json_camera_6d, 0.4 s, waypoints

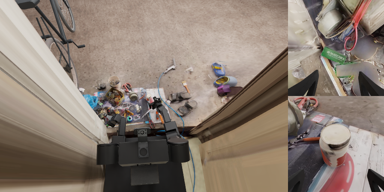R 82 50 1561, -48 -44 76, 84 -47 26, 90. L -314 251 1439, -45 34 83, 38 -76 52, 61. Camera 1438, 0 -49 -87
{"right": {"position": [0.082, 0.050, 1.561], "rotation": [-0.236, -0.765, -0.599, 0.845, -0.466, 0.263], "gripper": 0.090}, "left": {"position": [-0.314, 0.251, 1.439], "rotation": [-0.807, -0.550, -0.216, 0.382, -0.764, 0.521], "gripper": 0.061}}

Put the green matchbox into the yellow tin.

{"right": {"position": [0.082, 0.050, 1.561], "rotation": [-0.236, -0.765, -0.599, 0.845, -0.466, 0.262], "gripper": 0.090}, "left": {"position": [-0.326, 0.273, 1.456], "rotation": [-0.791, -0.579, -0.198, 0.416, -0.745, 0.521], "gripper": 0.062}}
